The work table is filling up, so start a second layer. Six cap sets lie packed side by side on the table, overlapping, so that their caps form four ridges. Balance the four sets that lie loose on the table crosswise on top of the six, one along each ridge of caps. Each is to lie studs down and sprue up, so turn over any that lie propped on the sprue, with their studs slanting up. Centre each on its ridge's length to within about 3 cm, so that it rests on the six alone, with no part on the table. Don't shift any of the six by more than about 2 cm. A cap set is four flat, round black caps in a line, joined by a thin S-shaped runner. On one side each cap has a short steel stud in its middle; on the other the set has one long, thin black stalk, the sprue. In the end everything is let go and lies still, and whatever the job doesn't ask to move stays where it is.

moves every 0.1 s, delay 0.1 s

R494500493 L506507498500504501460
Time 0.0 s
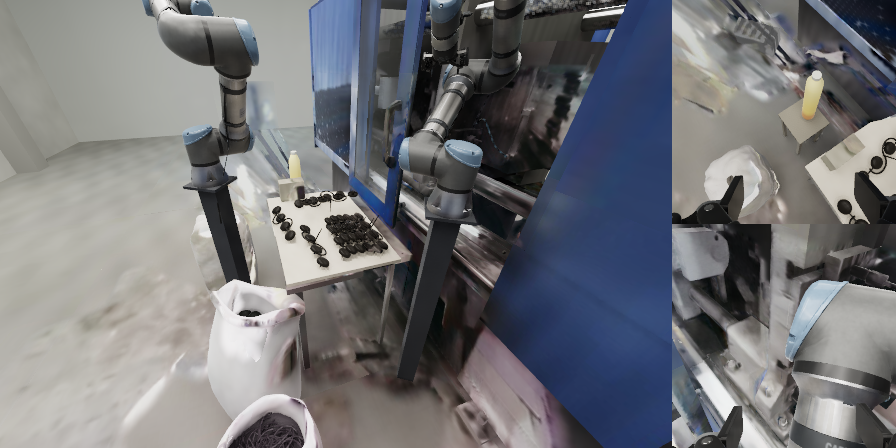C532 R604507529538556574591491460087 L372505617510587548597502475088

R488500485498499500500 L512514496500507502460
R471501467496498501500 L526532492500516505460
R457501451494497501500 L539547488499524507490
R443505436493496502500 L552563483499532509460
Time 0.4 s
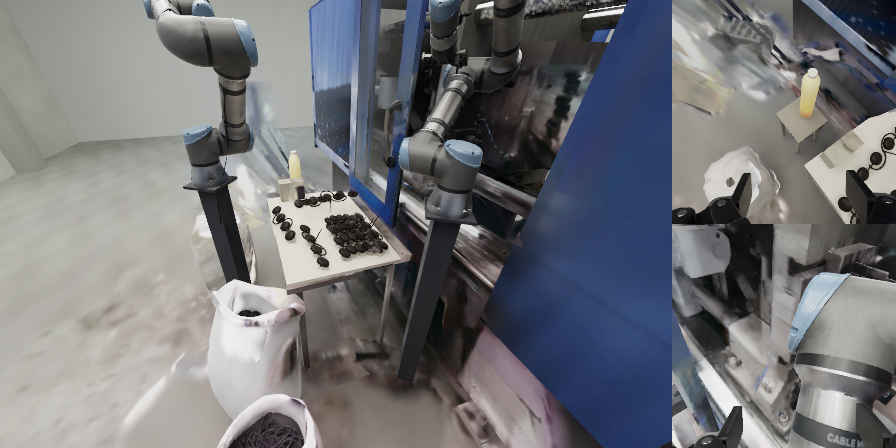C532 R601507526537557573591491461087 L375509616512587547595504469070

R433508426492496502500 L561575480499538510460
R427516421491496502500 L567582478499541511473
R423522419490495503500 L570586477499543512474
R420532420490495503500 L571587476499544512481
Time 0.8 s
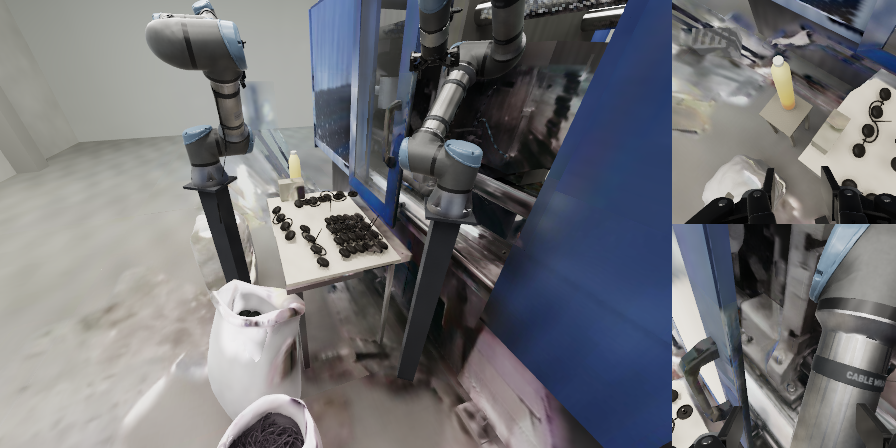C532 R586509509534562571593490464087 L389525612518589542582510443035

R417541421490494504500 L572588475499544512494
R418552425490494504500 L572589475499545512500
R419561429491494504500 L572589474499545512500
R423569436491494504500 L572590474499545513500
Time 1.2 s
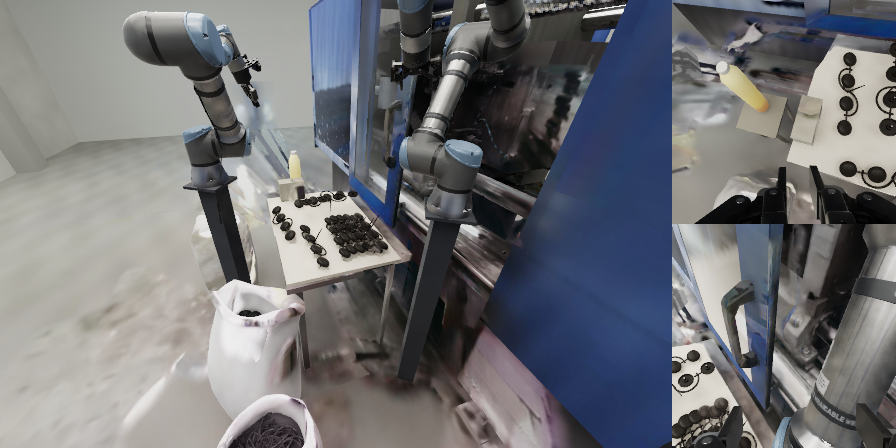C532 R567518490529569567595490469087 L406546607523591534554517418022

R426576441491494504500 L572590474499545513500
R432582449492494504500 L572590474499544513500
R436587455492494504500 L572590474499544513500
R440593461493494504500 L572590474499544512500
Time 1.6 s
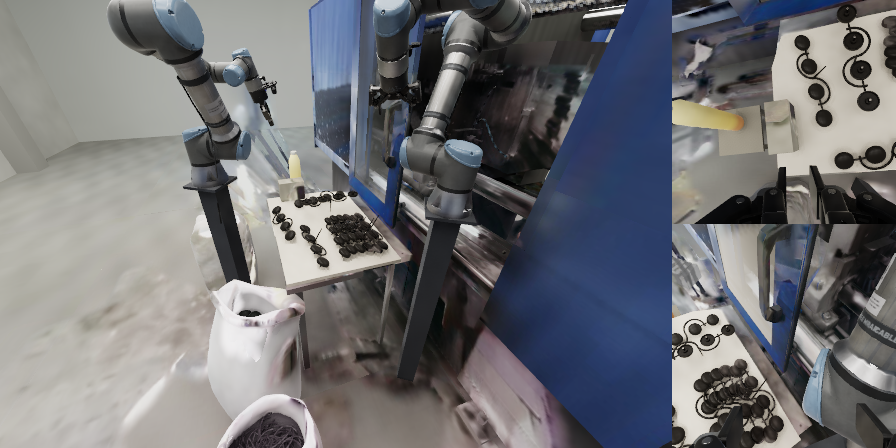C532 R549535475523575562596491475087 L423568601524594524519520404022

R444597466493494505500 L572590474498545512500
R448602471493494505500 L572590474498545512500
R451606476494494505500 L571590474498545512500
R455609481494494505500 L571590474499545512500
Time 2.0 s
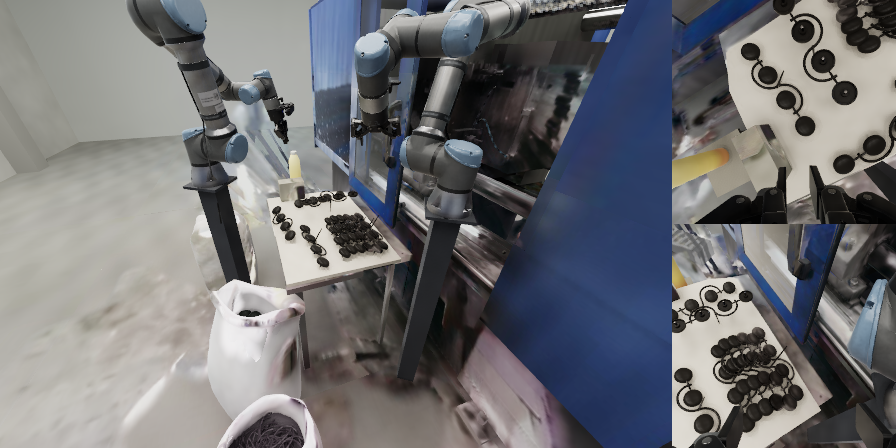C532 R535558466517579559598494480087 L440589595521597514481518404022

R458611485494495505500 L571590475499545512500
R464603489495495505500 L571590475499545512500
R470594493495496504500 L571590475499545513500
R478572496497497503500 L571590475499545513500
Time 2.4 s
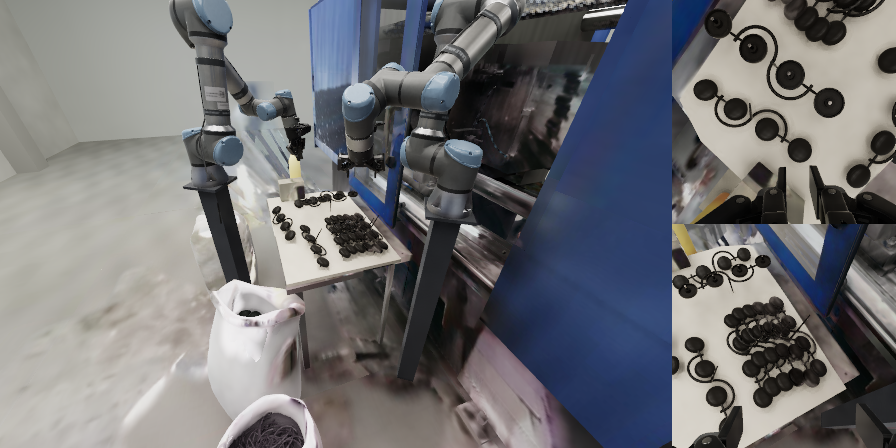C532 R525584461511583555599497485087 L458610590515599506445513418022

R485552498498497502500 L571590475499544512500
R492532500 L565583477499541511500
R496518500 L560576479499537510500
R498509501 L545558484499528508500
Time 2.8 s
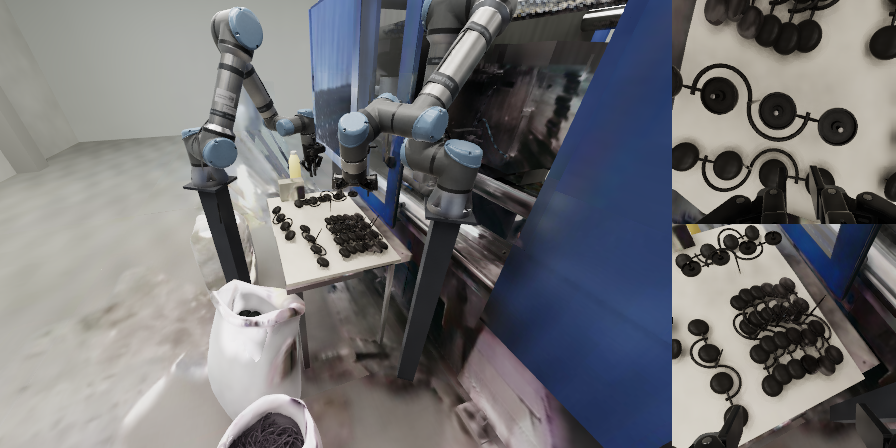C532 R520598460508584553599499487087 L474631584506600501418505443022

R499505501 L533542488500521506500
R500502501 L519527492500513504500
L511515495500507502500
L505508497500504501500
